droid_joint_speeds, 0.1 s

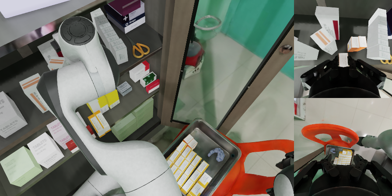R joints 43 -46 -27 -126 -18 84 67, 335 -230 469, -1 1 -100, -100 1 1, 85. L joints 85 -58 -25 -127 -20 100 -57, 272 476 561, 16 42 -89, 96 -26 6, 25. Camera 19 31 1164, 41 28 -87, 57 -82 0

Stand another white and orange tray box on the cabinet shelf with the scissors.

[0.00, 0.00, 0.00, 0.00, 0.00, 0.00, 0.00, 0.00, 0.00, 0.00, -0.02, -0.06, -0.01, 0.06, 0.01, 1.00]
